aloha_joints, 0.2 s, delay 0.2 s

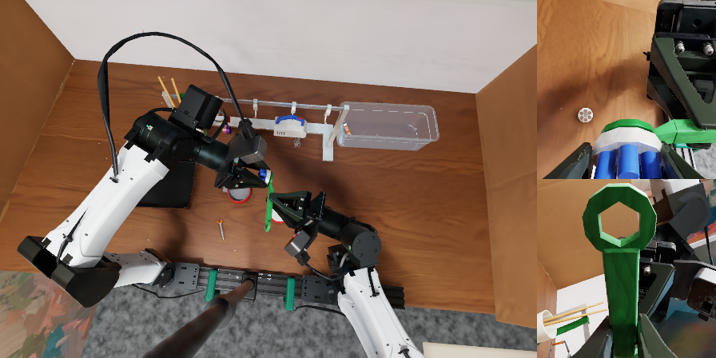R joints 21 44 14 58 -55 -52, 171 -46 334, 23 94 25, 19 -30 94, 13. L joints -27 85 88 -66 56 42, 217 -18 333, -13 -86 -50, -98 2 22, 36. Camera 17 -44 871, 34 2 -94, 10 -100 1
[-0.478, 1.481, 1.531, -1.151, 0.977, 0.729, 0.38, 0.362, 0.769, 0.237, 1.011, -0.957, -0.903, 0.14]

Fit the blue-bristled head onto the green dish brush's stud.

[-0.494, 1.476, 1.516, -1.117, 0.965, 0.703, 0.00, 0.362, 0.769, 0.239, 1.010, -0.956, -0.903, 0.00]
